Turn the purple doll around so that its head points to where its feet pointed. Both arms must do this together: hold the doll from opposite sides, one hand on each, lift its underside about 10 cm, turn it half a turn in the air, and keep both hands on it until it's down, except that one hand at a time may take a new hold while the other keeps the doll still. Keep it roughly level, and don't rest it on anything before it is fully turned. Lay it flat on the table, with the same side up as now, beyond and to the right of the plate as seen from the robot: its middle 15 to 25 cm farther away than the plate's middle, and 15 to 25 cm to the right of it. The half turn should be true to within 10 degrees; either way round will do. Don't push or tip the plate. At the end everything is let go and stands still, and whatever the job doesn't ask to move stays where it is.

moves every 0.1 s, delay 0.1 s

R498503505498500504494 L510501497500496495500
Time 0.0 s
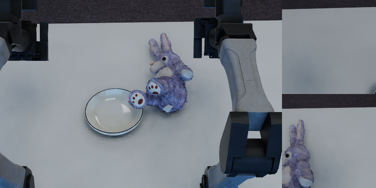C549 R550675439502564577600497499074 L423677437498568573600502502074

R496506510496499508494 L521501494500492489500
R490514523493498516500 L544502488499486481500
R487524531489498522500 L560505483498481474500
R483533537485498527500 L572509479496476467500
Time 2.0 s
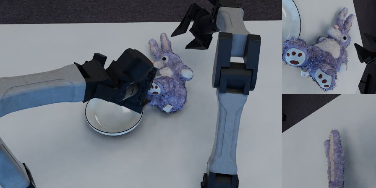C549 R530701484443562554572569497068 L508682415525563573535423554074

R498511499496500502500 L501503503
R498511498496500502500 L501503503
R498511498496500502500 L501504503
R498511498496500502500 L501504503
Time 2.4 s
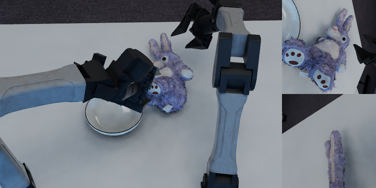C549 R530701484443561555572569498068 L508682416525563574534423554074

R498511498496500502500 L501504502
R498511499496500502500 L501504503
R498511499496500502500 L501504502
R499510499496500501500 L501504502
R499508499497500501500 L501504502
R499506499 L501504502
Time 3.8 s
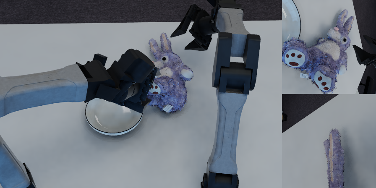C549 R530702484442562553571570496068 L508683416523563574534423555074

R499503499
R499502499
R500502499
R495511506500501500500 L505507506500500498500
R490519512 L509514513500500497500
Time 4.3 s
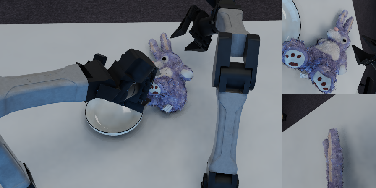C549 R529703484442562553571570495068 L508683417523563574533423554074

R485526516 L510522517499499496500
R483529517 L509529517497499497500
R485525517 L505531517496499498500
R489520518502502498500 L505528515496500499500
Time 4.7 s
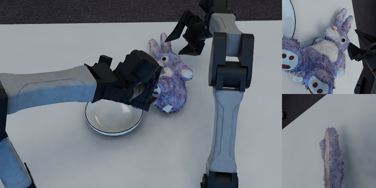C549 R524711487440562551570571495068 L512687422524561575530422555074

R491515519503503498500 L505525515497501499500
R491513521503503498500 L505524515497501500500
R490511521504502498500 L503525515497501501500
R489510521504501498500 L502526514497501502500
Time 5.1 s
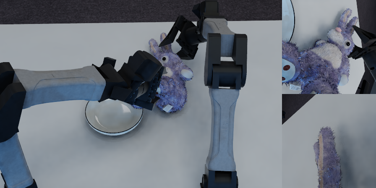C549 R520718490440563550570571493068 L514693427523562575527422557074

R493505516504501498500 L500518509498502501500
R498501512504502498500 L500511504
R502498508503502498460 L500505500499503500460
R504497508503502497460 L499506498499503501460
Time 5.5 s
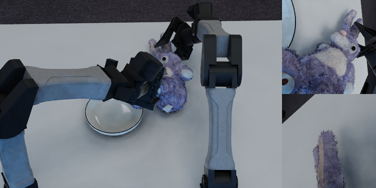C549 R517721492440563550570572494062 L515697431522563574527423558067

R504497507503502497460 L498507497498503502460
R503496506503501498467 L498507497498502502460
R503495506504501498476 L498507497498502501460
R503495506504500498479 L498506497498502501460
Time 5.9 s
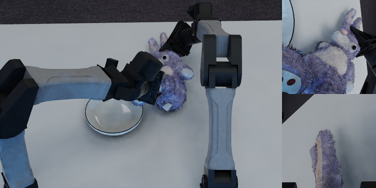C549 R517721493441563550570571492022 L515697431522563574527423557045

R503495506504500498479 L498506497498502501490
R503494506504500498479 L498506497498502501490
R503484506504500498490 L498496497498502501490
R503474506504500498490 L498485497498502501490
R503455506505500498490 L498466497
R502439505505499499490 L497451496498502501490
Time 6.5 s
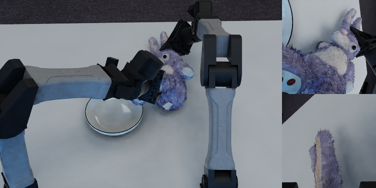C549 R517719493442564550570571491021 L515695431522563574528423557044

R502429501505502499490 L490441493498505501490
R503424496506505498481 L482436489498509500490
R505440482504514498481 L463449480497518501490
R507448472505522497481 L448459474498526500490
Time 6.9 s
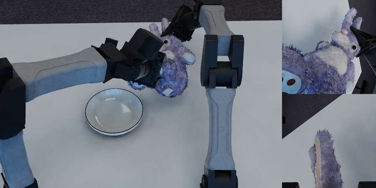C549 R518705494444564552569571487020 L514680432524564573530423557044

R507459465506528497490 L438473472499533500490
R506466467509529497490 L435486477501534500490
R505474468510530497490 L437495485503535501490
R506478467511530496490 L441500489503534501490
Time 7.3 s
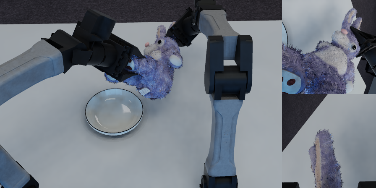C549 R519699480464569563563568463020 L496671424547566559545425549044

R506477465511530495490 L444500492504534500490
R506474462512529494490 L446498493504534500490
R505472463512527494490 L452496496505532499490
R506475463511526494490 L458496498504530500490
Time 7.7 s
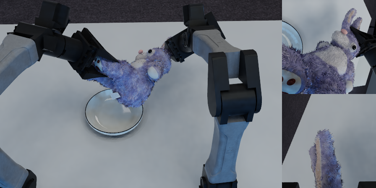C549 R520699467488569571548566443020 L478672422565566538557425532044

R505479466509522494490 L465498499504526500490
R502483467507519494490 L470499498502522500490
R502487471505514493490 L476500496501517500490
R502491472503510493490 L481501495499514500490
